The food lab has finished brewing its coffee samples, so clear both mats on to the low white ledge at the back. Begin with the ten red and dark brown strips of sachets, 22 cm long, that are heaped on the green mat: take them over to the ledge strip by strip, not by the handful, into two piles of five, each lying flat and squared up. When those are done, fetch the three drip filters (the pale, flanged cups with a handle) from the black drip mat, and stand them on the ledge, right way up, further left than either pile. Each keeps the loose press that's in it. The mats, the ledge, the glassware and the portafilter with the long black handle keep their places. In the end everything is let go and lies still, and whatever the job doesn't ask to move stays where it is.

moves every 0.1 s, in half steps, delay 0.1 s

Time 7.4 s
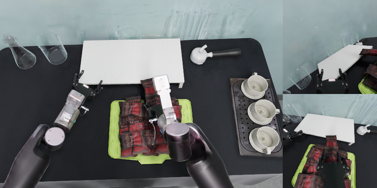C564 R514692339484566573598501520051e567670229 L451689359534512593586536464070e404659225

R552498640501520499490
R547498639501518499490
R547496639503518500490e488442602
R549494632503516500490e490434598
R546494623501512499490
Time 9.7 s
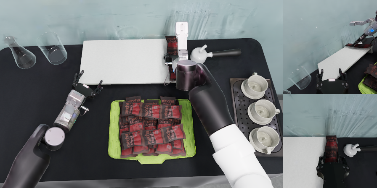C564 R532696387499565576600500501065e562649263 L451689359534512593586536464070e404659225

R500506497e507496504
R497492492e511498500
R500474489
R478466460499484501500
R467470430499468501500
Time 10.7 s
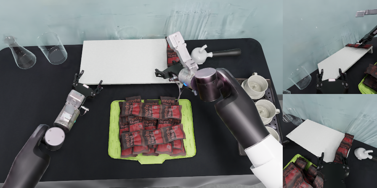C564 R519689365454565560580501559069e587646257 L451689359534512593586536464070e404659225

R489500448500432497500
R493504446500434497500
R487500447500434497500
R481502438500436497500
R471500431501434499500
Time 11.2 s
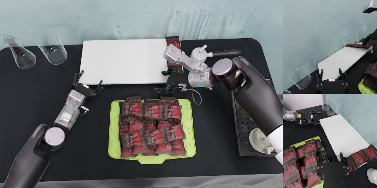C564 R513689349427565521528500596069e595635261 L451689359534512593586536464070e404659225

R462502415500460500500
R458500408500488500500
R465504415499494501500
R479506438
R489502471
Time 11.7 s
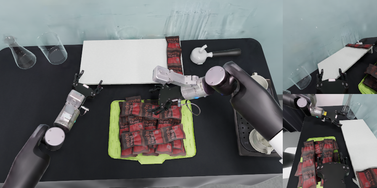C564 R505689330425566508510499600069e598633260 L451689359534512593586536464070e404659225

R495502487
hold
hold
hold
hold
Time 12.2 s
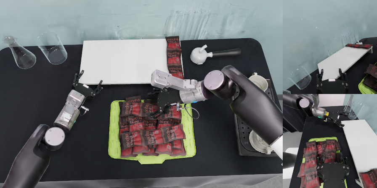C564 R504689329425566507509500600069e599634259 L451689359534512593586536464070e404659225

hold
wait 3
R500522497
R501544496
R504556496
R501552499
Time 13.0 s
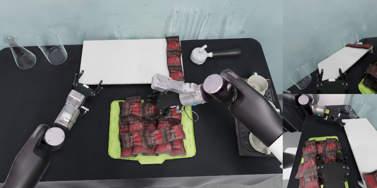C564 R504696328425565507509500600069e598636258 L451689359534512593586536464070e404659225

R500534500
R500520500
R500508503
R500504500
R500504500499500499460
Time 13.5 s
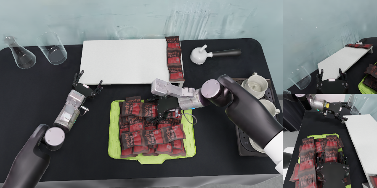C564 R504700328425565507509500600069e596638258 L451689359534512593586536464070e404659225

R500504500499500499460
R501504501500500500460
R501502501500500500460
R502488504500500500460
R504472507500500500460
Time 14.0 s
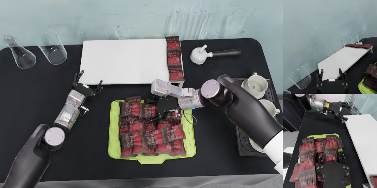C564 R504700328425566507509501600056e597637258 L451689359534512593586536464070e404659225

R517450541501520499490
R529438574501540499490
R536450590501556501490
R538470591503566503490
R536490578501570501490
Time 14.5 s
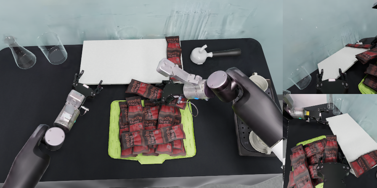C564 R512690346434566536548499588056e597639256 L451689359534512593586536464070e404659225

R530496570499570501490
R523496566499568504490
R520496569500568506490
R520498572499568504490
R522500576499570504490
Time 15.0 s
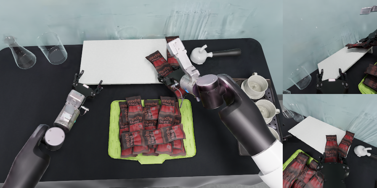C564 R524690366472566570592498539056e585649255 L451689359534512593586536464070e404659225

R526500586499564504490e373520532
R525500593500558506490
R520494577500534506490
R507492554499508504490
R512492531
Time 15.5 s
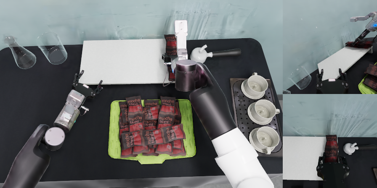C564 R531691385499566575600501501056e564651262 L451689359534512593586536464070e404659225

R505492513
R496496504
R497498503
R499496501
R499496501
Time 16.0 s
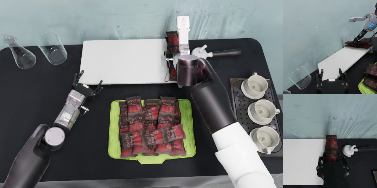C564 R532690387499566575600500501056e563649264 L451689359534512593586536464070e404659225

R499496501
R499496501
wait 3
R499508499
R499516499
R501524496
R503526494
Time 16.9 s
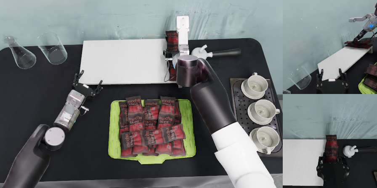C564 R531691387499565576600501501056e563649264 L451689359534512593586536464070e404659225

R503520497
R503514497
R501510499499500499514
R501510499500500500514e510494504
R501506499500500500512e511494503
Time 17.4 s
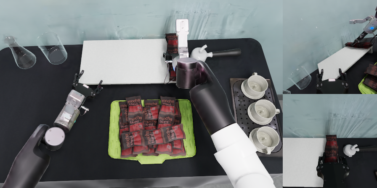C564 R530694387498566576600502501066e563649264 L451689359534512593586536464070e404659225

R510504498
R504490496
R500476492
R489466459499488501500
R480466428499476501500
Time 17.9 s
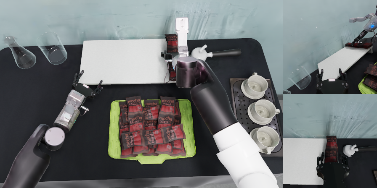C564 R529688383496566575600501505069e569649262 L451689359534512593586536464070e404659225

R478486407500454500500
R473504397500436500500
R488516400500432494500
R491514408500432494500
R495510418501432496500
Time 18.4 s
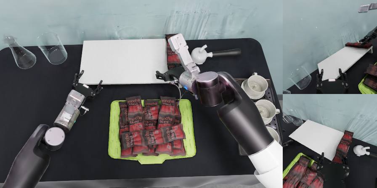C564 R520687359455565561582502557069e591647253 L451689359534512593586536464070e404659225

R495508424501432496500
R495508424501432496500
R492508427500434497500
R491510422500434497500
R485508420500432497500
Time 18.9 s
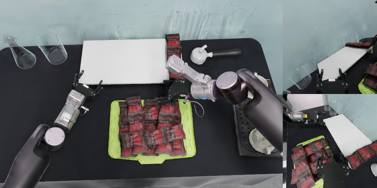C564 R514687337427565522529500596069e603635254 L451689359534512593586536464070e404659225

R481508407500434497500
R473506397501434499500
R470508389499458499500
R469508393499486499500
R478508410
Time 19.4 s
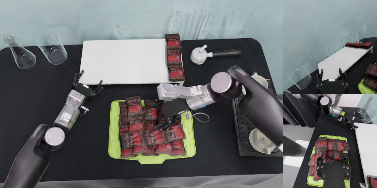C564 R507688311426566490486499599069e603632256 L451689359534512593586536464070e404659225

R487510432
R496506466
R501504484
R501504496
R501504496
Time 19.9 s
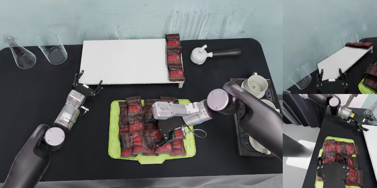C564 R505689303426566489485500599069e607632252 L451689359534512593586536464070e404659225

R501504496
hold
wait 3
R500522500
R501542501
R503554500
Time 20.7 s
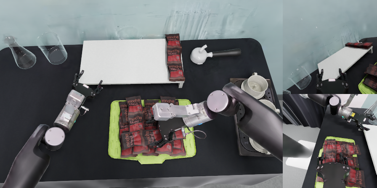C564 R505693303425566489485500599069e606633252 L451689359534512593586536464070e404659225

R501550501
R500534500
R500518500
R501508501
R501504501
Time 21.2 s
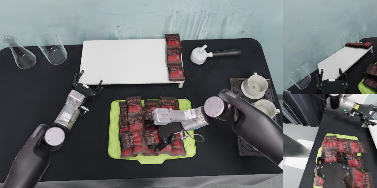C564 R505700303425566489485500599069e605636252 L451689359534512593586536464070e404659225

R500504503500500500460
R500506503500500500460
R501504501500500500460
R501504499500500500460
R501490501499500499460
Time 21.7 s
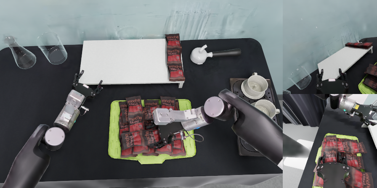C564 R505700303425565489485500599056e605635252 L451689359534512593586536464070e404659225

R503474503499500499460
R508446530501514499490
R513424553503530500490
R522432584504550501490
R528452601504564501490
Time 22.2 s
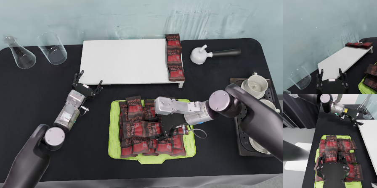C564 R508689313425566505507500600056e607634250 L451689359534512593586536464070e404659225

R531476595501568501490
R528488587500568503490
R523496580499568501490
R518496577500568503490
R513496576500566503490e438578493
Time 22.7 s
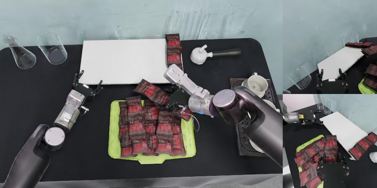C564 R517686339445566551567499574056e604642246 L451689359534512593586536464070e404659225

R513498576500566503490e415584499
R512496583500568506490
R514498587500568506490
R515498600499566507490
R518498611499564507490
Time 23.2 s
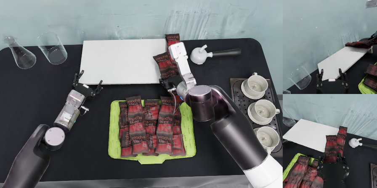C564 R526687362487566574598498519056e582655250 L451689359534512593586536464070e404659225

R520492618500540506490
R519490617500514503490
R529488591501506499490
R520486563
R506490531
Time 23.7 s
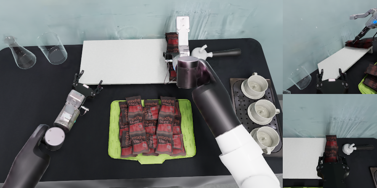C564 R531687385499566575600500501056e566649263 L451689359534512593586536464070e404659225

R503490511
R497494503
R497496503
R497494503
R500494503
R500496503
hold
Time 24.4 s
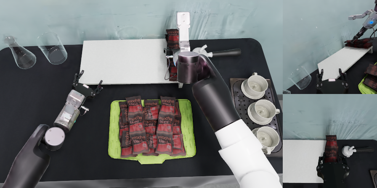C564 R532686387499566575600500501056e565647265 L451689359534512593586536464070e404659225

hold
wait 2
R499508499
R500514497500498500490
R501520496
R504522496
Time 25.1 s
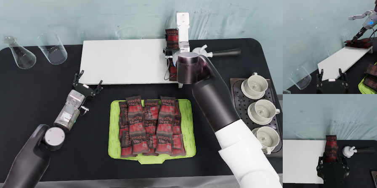C564 R531687387498566576600500502056e566647265 L451689359534512593586536464070e404659225

R504518496
R503514497
R501508499500500500515
R501508499500500500515
R501506499499500499512
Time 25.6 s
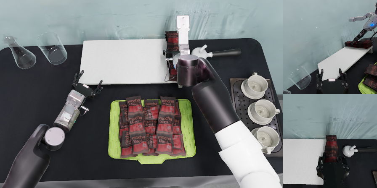C564 R531689387498565576600501502066e566647264 L451689359534512593586536464070e404659225

R503506497
R501492493
R500478486
R493468452
R489468418500502503500e528544453
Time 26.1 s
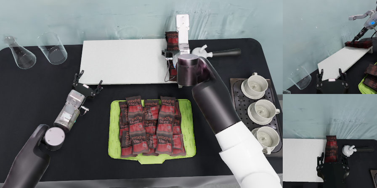C564 R531685383500566575600499501069e567651261 L451689359534512593586536464070e404659225

R482484386500504503500e524562429
R482498367500508500500
R475516358499508501500
R472526358497508503500
R474538359497508503500
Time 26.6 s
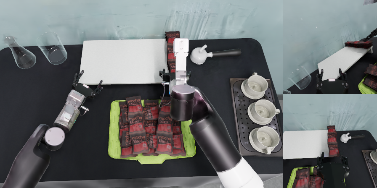C564 R527683351505565576600499493069e569664241 L451689359534512593586536464070e404659225

R472544361497508503500
R474550368496506502500
R476546375497506500500e480528387
R483536407e476518406
R481532430494500503500
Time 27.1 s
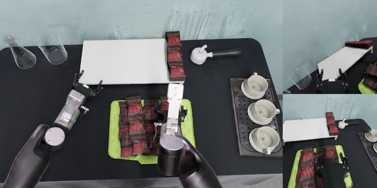C564 R522691322510565575599499487069e567673219 L451689359534512593586536464070e404659225

R493516466
R498508487e494502483
Re494502492
hold
hold
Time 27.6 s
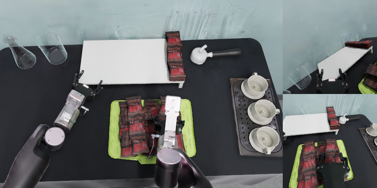C564 R521693318510566575599500487069e565673212 L451689359534512593586536464070e404659225

hold
R499522499
R494542500
R497554497
R500550497e494502480
R503534497e488502480
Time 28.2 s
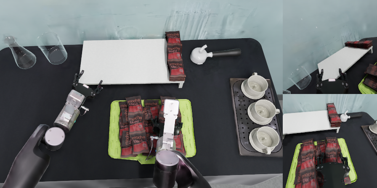C564 R521701319510565575599500487069e566673211 L451689359534512593586536464070e404659225

R501524496
R500510500
R500506500
R500504500500500500460
R500506500500500500460
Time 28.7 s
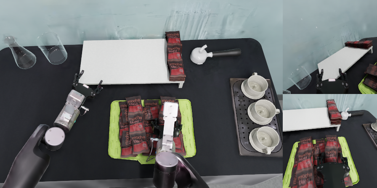C564 R521704318510566575599500487057e565674209 L451689359534512593586536464070e404659225

R501506499500500500460
R501506499499500499460e491500492
R501492499499500499460e486502492
R500478497500500500460
R500444500500500500460
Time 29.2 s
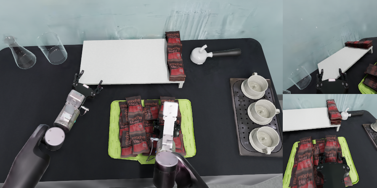C564 R521702318510566575599500487054e562674209 L451689359534512593586536464070e404659225

R499418501500498500490
R499406524
R502410541503496503490
R510434576503496503490
R515458603503496503490
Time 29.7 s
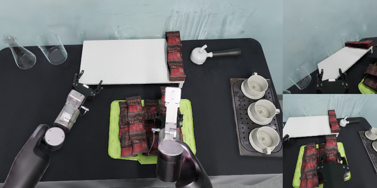C564 R521684325507567574600500491054e558673217 L451689359534512593586536464070e404659225

R523482621503496500490
R523488630503494500490
R527492631501494499490
R529490632503494497490e551446615
R527490634503494497490e552434613
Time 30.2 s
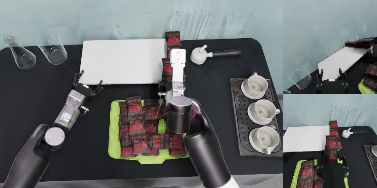C564 R525683355500567574600502497052e560665241 L451689359534512593586536464070e404659225

R535488635503496494460
R530486625503498497460
R526488613503498497460
R521490583
R514488555
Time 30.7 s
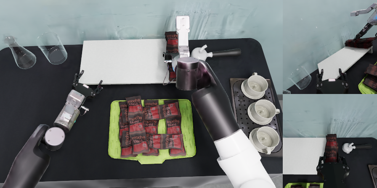C564 R531683384499566575600500500052e565651261 L451689359534512593586536464070e404659225

R505492527e503472523
R502494510e506486511
R504496504
R503498503
hold
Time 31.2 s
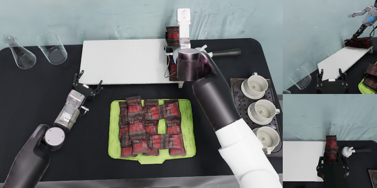C564 R531682387500566575600500501051e565646265 L451689359534512593586536464070e404659225

hold
R501510501
R501522499
R500522497
R501516496
R501508499499498501519
R500506500499498501519
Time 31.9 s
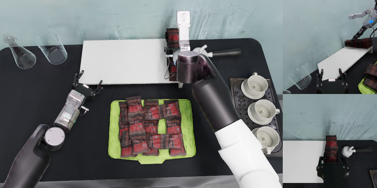C564 R531685387499565576600500501053e565647265 L451689359534512593586536464070e404659225

R501504499500500500516
hold
R497490494
R496478490
R476466461
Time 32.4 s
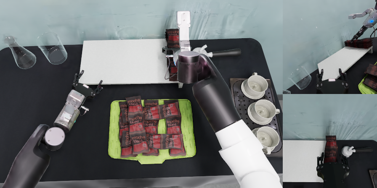C564 R531683386499566576600500501069e566649263 L451689359534512593586536464070e404659225

R462466433
R441482405499494501500e507546455
R432494389499492501500e507550446
R432510383500492500500
R430520382499492501500
